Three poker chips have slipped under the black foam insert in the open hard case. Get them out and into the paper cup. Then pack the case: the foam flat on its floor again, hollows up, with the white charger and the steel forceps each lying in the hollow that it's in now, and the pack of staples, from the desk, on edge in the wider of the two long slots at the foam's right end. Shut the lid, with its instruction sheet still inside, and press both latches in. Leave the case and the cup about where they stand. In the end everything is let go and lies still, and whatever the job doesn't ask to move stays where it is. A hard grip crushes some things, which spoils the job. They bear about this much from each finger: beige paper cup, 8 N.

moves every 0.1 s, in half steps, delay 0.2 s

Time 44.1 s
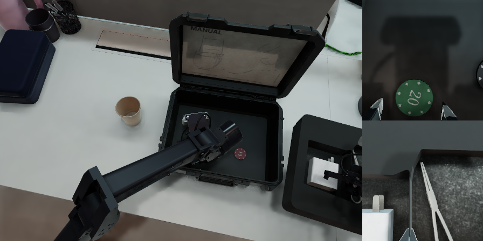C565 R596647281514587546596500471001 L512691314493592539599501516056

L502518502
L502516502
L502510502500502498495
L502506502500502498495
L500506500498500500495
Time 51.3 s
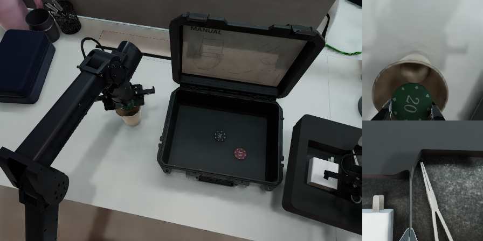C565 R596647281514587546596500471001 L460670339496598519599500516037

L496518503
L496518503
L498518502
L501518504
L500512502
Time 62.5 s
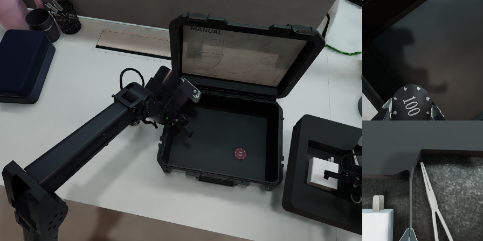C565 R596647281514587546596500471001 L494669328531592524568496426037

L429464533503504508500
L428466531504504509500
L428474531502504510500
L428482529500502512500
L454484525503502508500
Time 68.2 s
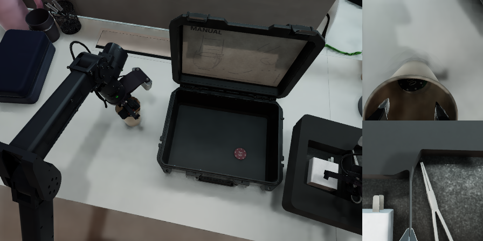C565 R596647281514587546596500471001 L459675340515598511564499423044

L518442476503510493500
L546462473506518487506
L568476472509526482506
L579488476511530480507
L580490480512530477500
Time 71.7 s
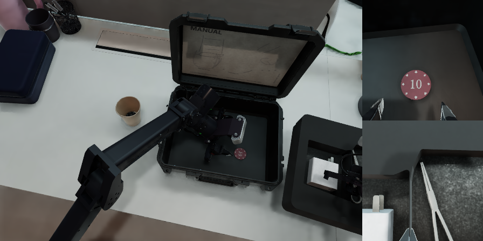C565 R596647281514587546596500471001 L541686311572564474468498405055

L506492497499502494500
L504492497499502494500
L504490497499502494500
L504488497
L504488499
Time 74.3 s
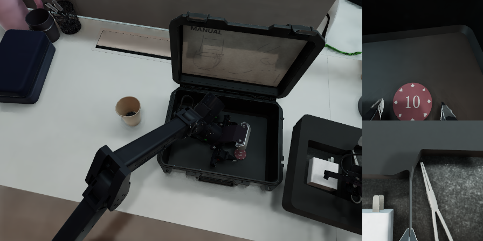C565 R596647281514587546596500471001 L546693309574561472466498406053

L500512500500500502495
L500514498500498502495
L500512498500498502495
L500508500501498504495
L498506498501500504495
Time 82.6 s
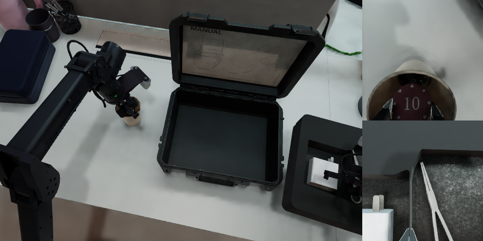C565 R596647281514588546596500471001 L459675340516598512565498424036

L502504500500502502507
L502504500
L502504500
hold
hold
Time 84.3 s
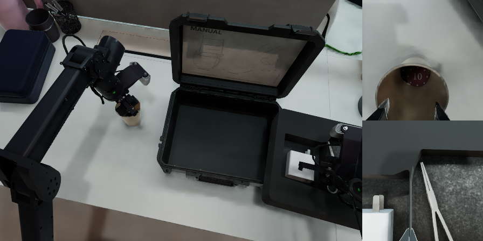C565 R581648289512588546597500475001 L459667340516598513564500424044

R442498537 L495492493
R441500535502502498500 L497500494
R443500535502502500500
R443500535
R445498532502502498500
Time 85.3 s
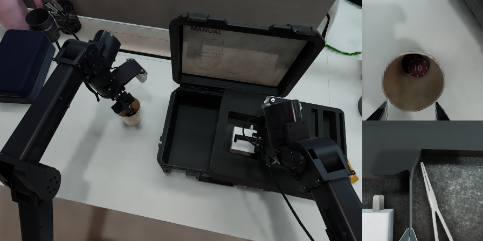C565 R549650306509588547598500481001 L458664339515598512564499424044

R446500530501502496500
R450500527
R454500527501500496500
R461500523
R465498520
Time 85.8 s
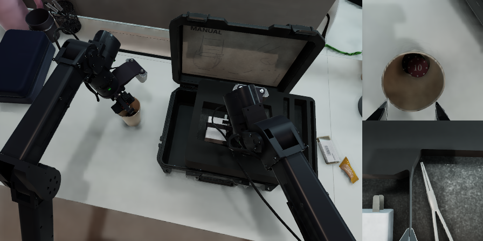C565 R534651314508588547599501483001 L458664339515598512564499424044

R469498520499502494500
R469498520
R472504515
R478510512501502494500
R491518506
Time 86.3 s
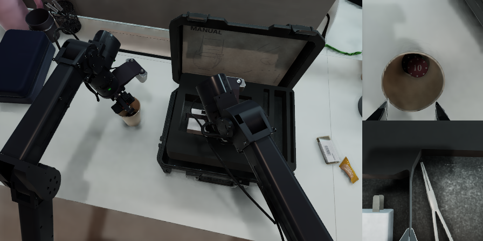C565 R523652320507588547599500485001 L458664339516598512564499424044

R503522504
R509524503
R511516502506504497500
R509510504508502499500
R509508504508502499500
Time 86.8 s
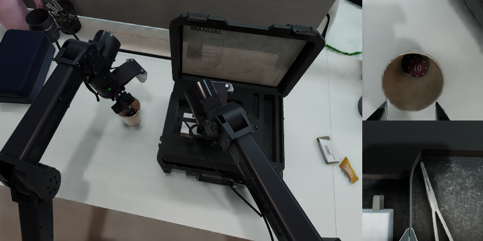C565 R521660320508589544599498485001 L458664339516598512564499424044

R509522504506502497500
R509536503
R509542503
R509538504506502497500
R507526507506502499500
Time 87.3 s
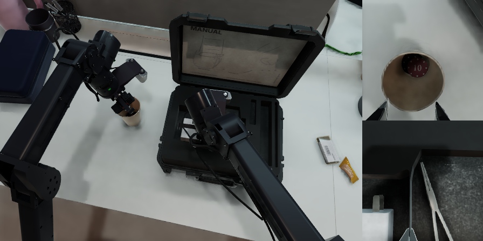C565 R521669320508589545599499485001 L458664339516598512564499424044

R507506505506502499500
R507502503506502499500
R507506503
R507508503
R504506501
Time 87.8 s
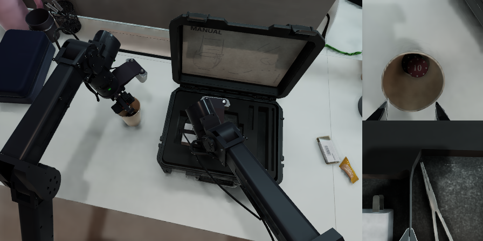C565 R521677320508589546599499485001 L458664339516598512564499424044

R504506501
R506506501
R504506501
R506508499
R506506499
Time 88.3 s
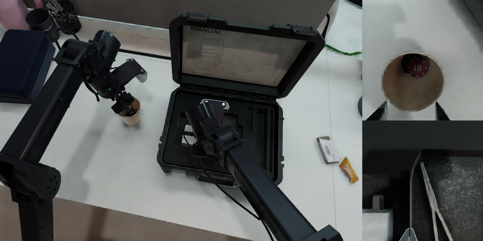C565 R521681320508588547599500484001 L458664339516598512564499424044

R504504499
R504504499
R506504499
R504504499
R504504499
R504502499
R504502499
R504502499
R504502499
R504502499
R504502499
R504502499
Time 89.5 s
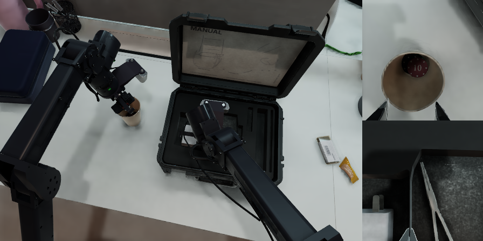C565 R521681321508587548599499484001 L458664339516598512564499424044

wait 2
R502502498500500498514
R502502498500500498514
R499500496498500500509
R495502495
R495502495
R495500497
R497472496
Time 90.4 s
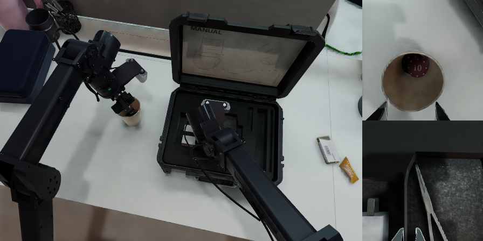C565 R522681321510587548599498483014 L458664339516598512564499424044

R498442498
R514432498
R529436493
R551458489500498500500
R569476490502496500500
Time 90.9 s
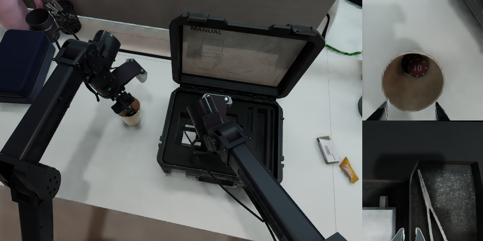C565 R524671320509588547599499484014 L458664339516598512564499424044

R574486491
R570488494504494499500
R568488494504492501506
R566490494504490501506
R568492494506490501509
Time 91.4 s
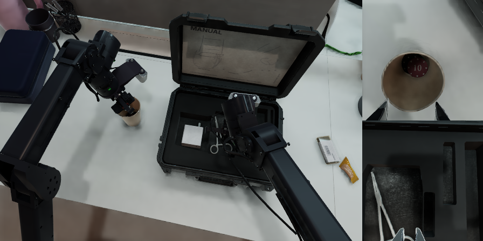C565 R542667317508587548599498486016 L458664339516598512564499424044

R568492494506490501506
R568492494506488501510
R568492494504488501508
R568494492504486501512
R566496492504486501509
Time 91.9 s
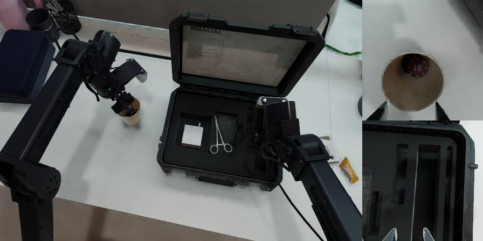C565 R559667315504587550600499492031 L458664339516598512564499424044

R566498492506486501512
R566498492506486499509
R566498492506486499511
R566500492504486501508
R566504492504486501510
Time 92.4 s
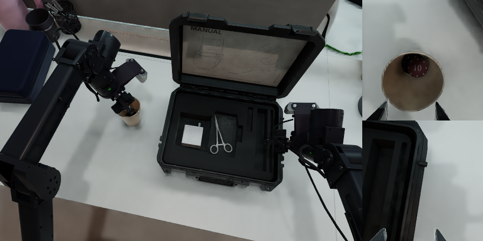C565 R577667312500586552600500500050 L458664339516598512564499424044

R565506490504486501507
R563512491504488501508
R564518493504488501505
R562524493504488501500
R562528493504490501500
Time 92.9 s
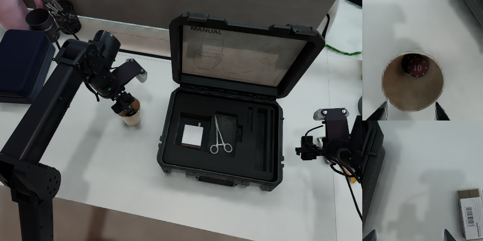C565 R595669309496584554600500507064 L458664339516598512564499424044

R554528496502490502500
R544526498502492502500
R533520500504492501500
R517506503504494501500
R515506503504496501500
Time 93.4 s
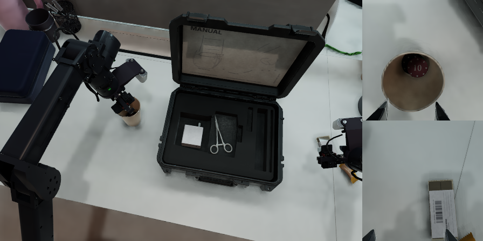C565 R608676307493584554599501511064 L458664339516598512564499424044

R514508501
R516508501
R514506501
R511506502502496502500
R511504504504496501500
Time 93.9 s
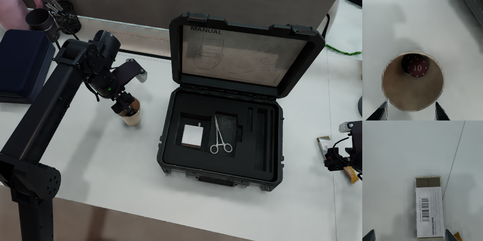C565 R612678306493584554599501512064 L458664339516598512564499424044

R511504504504496501500
R511504504
R505502505
R499498506
R497496505
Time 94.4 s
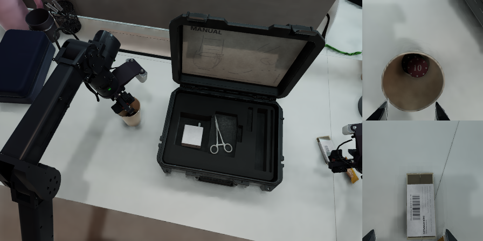C565 R615680306493584554599500513064 L458664339516598512564499424044

R497496505
R497498505
R499498504
hold
hold
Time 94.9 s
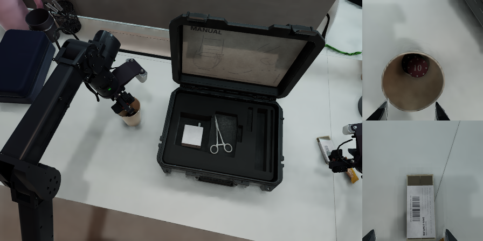C565 R615679306492583555599501513064 L458664339516598512564499424044

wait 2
R503520508
R508540513
R506534509
R503532508
R504530509
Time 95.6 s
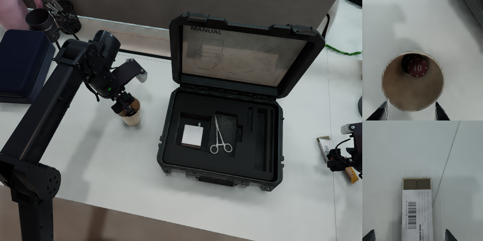C565 R616685308491583555599501514064 L458664339516598512564499424044

R503534508
R500524502
R500518502
R498518502
R498522500
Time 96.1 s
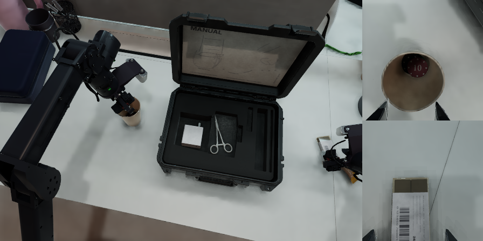C565 R617690310492583556599501514064 L458664339516598512564499424044

R498520498
R498518500
R496518501
R496516501
R498512498498500500494
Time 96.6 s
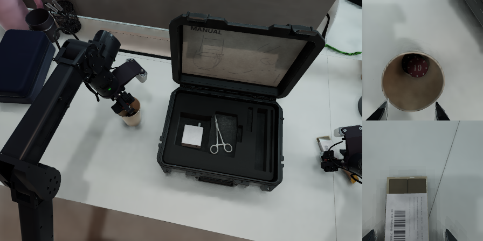C565 R617693310492583556599501514064 L458664339516598512564499424044

R498506498498500500494
R498504498498500500488
R497504496498500500488
R497504496498500500488
R497504496498500500488
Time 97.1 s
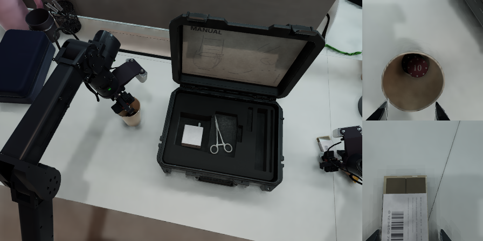C565 R618695310492583556599501514052 L458664339516598512564499424044

R497504496498500500488
R499504496498500500488
R500502498500500500490
R500502498500500500494
R500502498500500500494
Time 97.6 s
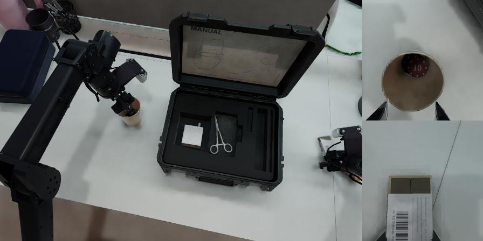C565 R617695310491583556599501514038 L458664339516598512564499424044

R500502498500500500494
R500502498498500500504
hold
hold
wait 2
R499476496502500502500 L528494495506510491507
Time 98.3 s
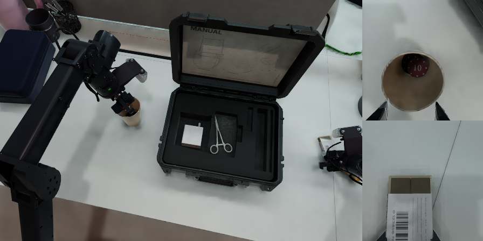C565 R617695310491583556599501514038 L458664339516598512564499424044

R499450494504500501500 L555488488511520482507
R481434497509492503500 L575480487517526472511
R473422507514484499500 L581478486517528471508
R457430512514476499500 L577478490517528471509
R449440509512472500500 L576480491515528473505
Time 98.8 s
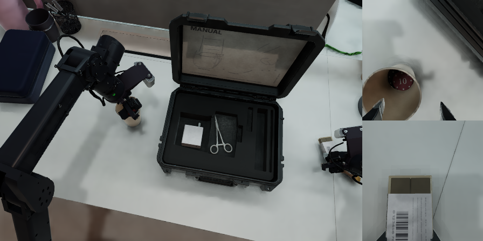C565 R615689308489583555599503516038 L467662335528595514555497417055

R439446511513468502500 L577480488513528471505
R439446509513468502500 L578478484511528470500
R439446509513468502500 L578478484510528468500
R439446509513466502500 L576476484510528468500
R439446509513466504500 L578476484508528468500
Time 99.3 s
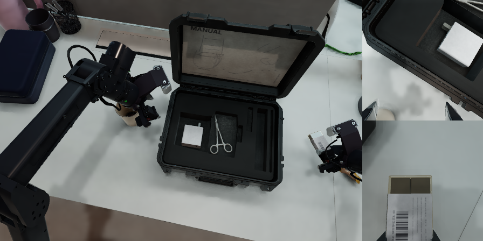C565 R601678308474580554592504539038 L485659331553584514533494406063

R436446507511468504500 L578476482508528468500
R436446505511468504500 L578478482507528468500
R436446505513466504500 L578482482507528468500
R438446505513466504500 L578482482504528467500
R436446505511468504500 L578480480504528467500
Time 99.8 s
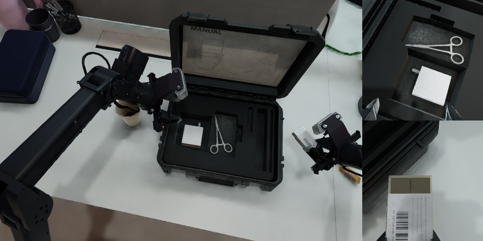C565 R587670309459577549580504560038 L502654327573568504512494401063

R434448504511468506500 L576480480504530467500
R436454503509468506500 L576478480504530467500
R436456503507468507500 L576478480502528467500
R435456501507468507500 L575478478500528467500
R458468502507478507500 L548484485500518478500
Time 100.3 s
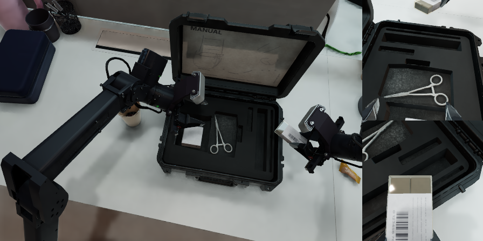C565 R573660309446574540562503578038 L519650322587548488489495401063

R464470500507482507500 L542484486496518480500
R464470502507482507500 L545482488496518478500
R460466503507480507500 L544488486495518481500
R470474503505486507500 L530492488498512486500
R476478502505488505500 L525490491498510488500
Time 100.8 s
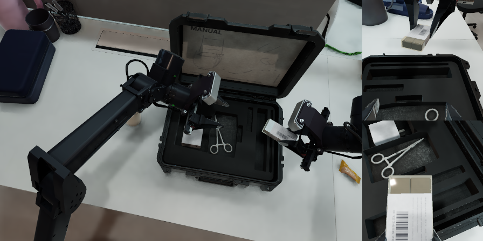C565 R565656309439572533550503586038 L529648320591535476476497403063

R476478502505488505500 L525490491498510488500
R476476502507490505500 L525494491496510489500
R476478502507490507500 L523492490498510490500
R480480504505492507500 L519490493498510490500
R482480503505492505500 L517492493498508490500
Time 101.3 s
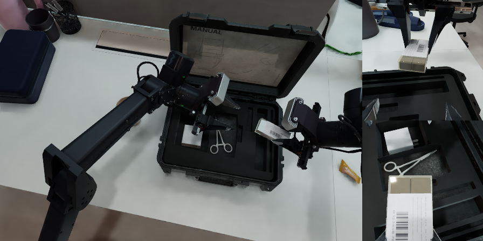C565 R560653309435571527542503591038 L535646318591527469468497405063

R480480504505492505500 L517496491497508492500
R482480503505492505500 L519496493499508492500
R487484504505496505500 L513498494499506494500
R492486503505498505500 L505498495
R492486503505498505500 L504496497
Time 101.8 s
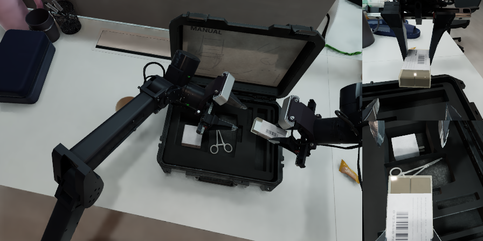C565 R557651309433570525538503593038 L538645317591523465465498406063

R494486503505498505500 L502498498
R495488505505498505500 L502498498
R497490505 L502498498
R498494502
hold
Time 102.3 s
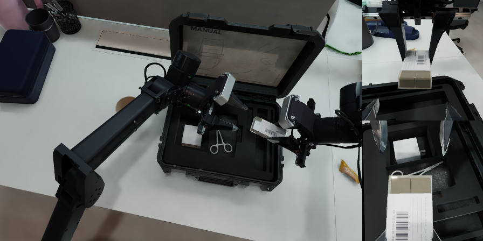C565 R556650309432569525537503593038 L539645317591522464464498407063

hold
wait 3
L519504491
L534508486
L540510483
L525512493
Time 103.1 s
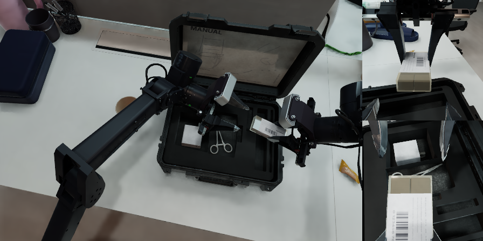C565 R556650309432568525536502593038 L541645316591521463463499407063

L516508501500496502494
L517508503500496502494
L518508501500496502494
L518506497
L516504499
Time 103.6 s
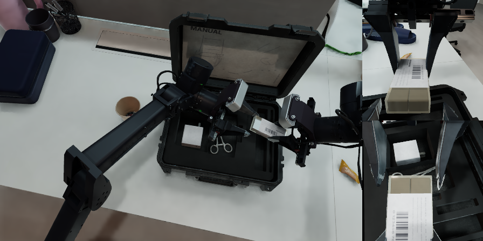C565 R556650309432568525536502593038 L547647312590520462462497408057

L514506501
L514506501
L513504502
L507502505502496502494
L503502506502496502494
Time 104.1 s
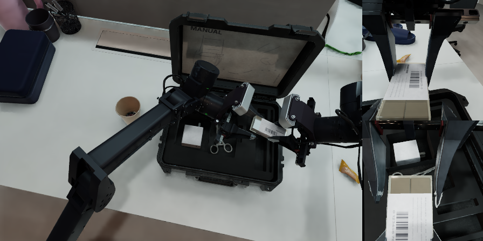C565 R556650309432568525536502593038 L550648311590520462462497408056

L501502506502496502488
L501502506502496500488
L501502506500496500488
L499500504500498502488
L498496500500498500490
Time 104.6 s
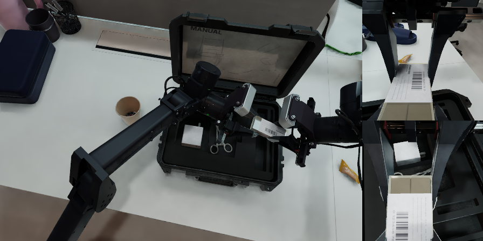C565 R556650309431568525536503593038 L551649311591521463463497407039

L500496500500500500494
L500498500500500500494
L500498500500500500494
R502504500 L500500500500500500504
R502504500
